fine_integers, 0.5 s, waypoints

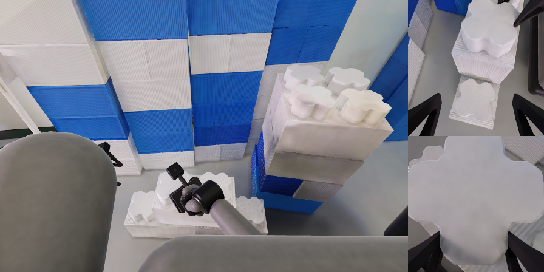R 413 141 361, 44 38 -81, 66 -75 1, 59. L 445 355 438, 15 -74 -66, -98 -19 0, 75. Base. Camera 63 62 1019, 70 0 -72, 1 -100 0
41295,14082,36139,-26221,-10039,-8540,5945,44451,35528,43791,19022,-15643,8650,7530,0,0,0

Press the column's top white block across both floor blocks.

41246,14008,34861,-26230,-10017,-8498,1868,44463,35536,43803,19028,-15644,8666,7638,0,0,-1
